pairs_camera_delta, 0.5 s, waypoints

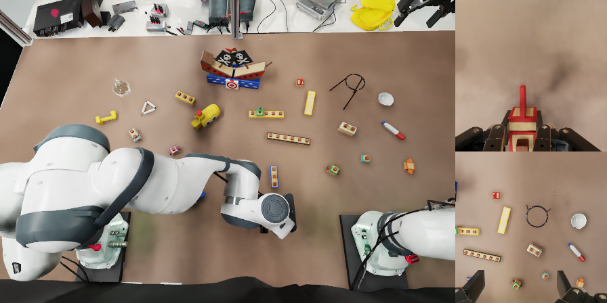R 514 -353 618, -2 36 93, 100 0 2, 87. L 130 246 869, 4 31 95, 2 95 -31, 32. Camera 946, -4 -32 -95

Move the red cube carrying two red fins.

L: position x=+7 y=+4 z=+2 rotation rx=-0.3 ry=+0.1 rz=+1.5 grip=-31
